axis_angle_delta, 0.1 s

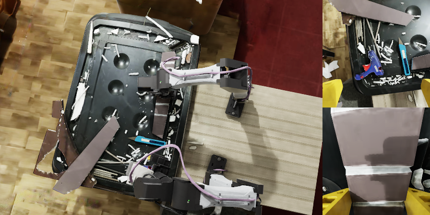R 322 -89 16, -1 0 -100, -98 -20 1, 59. L 281 234 268, 49 -1 -87, -2 -100 0, 94. Camera 264 114 1259, 4 -11 -99, -95 -32 0

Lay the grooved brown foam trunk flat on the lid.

right position: -0.3 -0.2 0.7; rotation: -0.96 0.28 0.01 0.6; gripper: 5.4
